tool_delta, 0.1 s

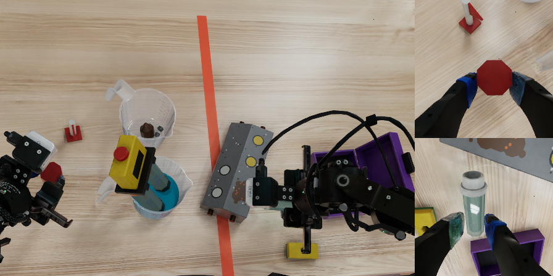R 286 812 235, -5 99 14, 2 -13 99, 20. L -101 802 262, 37 72 59, 86 -3 -51, 32. Camera 865, 17 91 39, 98 -18 0

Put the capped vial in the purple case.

R509518463501513512480 L552488466499505495468
